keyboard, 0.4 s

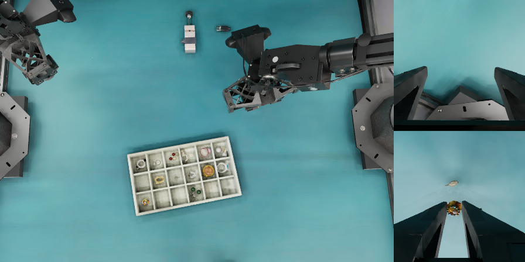R 136 761 220, 5 100 -1, 96 -4 29, 12. L -328 685 283, -1 100 -1, 61 0 -80, 63. Camera 794, 0 98 20, 100 0 0

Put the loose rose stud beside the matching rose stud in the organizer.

R> a26 r23 s21 q15 x12
